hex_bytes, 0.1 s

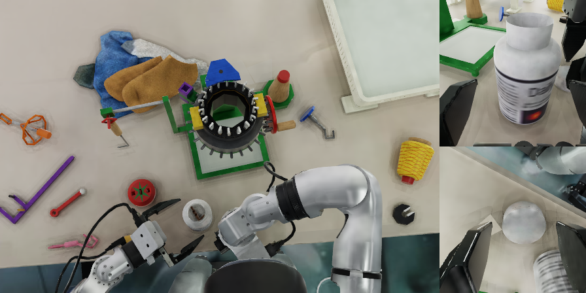R 30 898 64, 1 100 -1, -83 0 -55, 55. L -63 875 91, 81 20 55, 56 0 -83, 80. Camera 927, 0 96 26, 100 0 0

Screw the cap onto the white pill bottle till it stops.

8007FD80A8008008005127F9801813800800800000
